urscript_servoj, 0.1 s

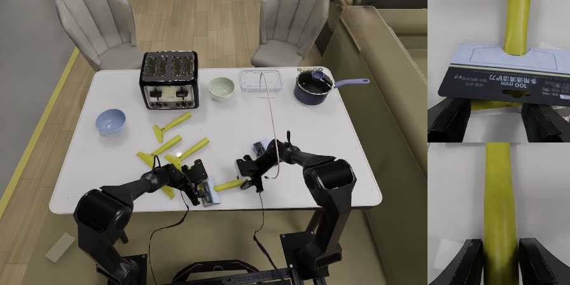R joints 10 112 -59 41 50 -116, 290 -112 16, -13 49 -86, 98 20 -4, 27. L joints -34 101 -49 -45 28 81, 269 54 32, 12 -45 -88, -96 -27 0, 39. Camera -86 27 906, 54 -4 -84, -6 -100 0
servoj([0.1670, 1.9530, -1.0297, 0.7187, 0.8757, -2.0329]) # right
rq_move(172) # right
servoj([-0.5972, 1.7644, -0.8493, -0.7929, 0.4911, 1.4204]) # left
rq_move(132) # left

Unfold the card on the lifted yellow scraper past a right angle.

servoj([0.1687, 1.9605, -1.0366, 0.7214, 0.8922, -2.0317]) # right
rq_move(255) # right
servoj([-0.6482, 1.7757, -0.9286, -0.8407, 0.5144, 1.4241]) # left
rq_move(130) # left
